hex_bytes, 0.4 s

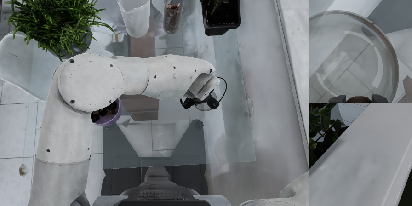R 514 446 404, -41 56 72, 87 -1 49, 80. L 176 768 196, 23 97 1, -72 17 -68, 18. Camera 855, 0 97 22, 100 0 0

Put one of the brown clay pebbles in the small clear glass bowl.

80080080080080080000087477892983780879BEFA
